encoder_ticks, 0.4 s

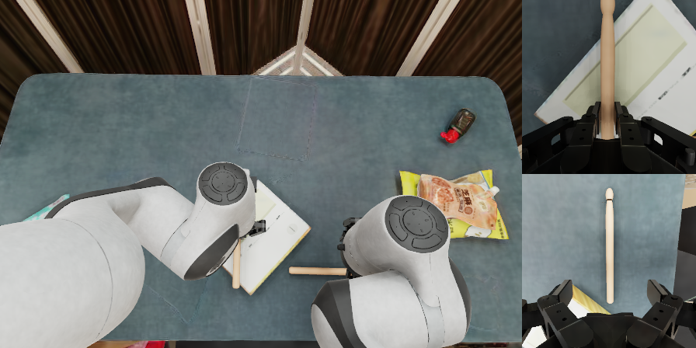R joints 17 -25 -7 -169 -5 143 58, 317 -186 146, 0 0 -100, -100 -3 0, 85. L joints -3 8 -24 -150 8 157 -82, 381 41 67, 0 0 -100, 5 -100 0, 15. Camera 212 -16 858, 37 1 -93, 5 -100 1
2245,1759,1965,130,1989,3679,2713,85,2015,2135,1770,343,2136,3832,1113,15

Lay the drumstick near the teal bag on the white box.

2245,1759,1965,130,1989,3679,2713,85,2012,2142,1772,350,2139,3829,1110,0
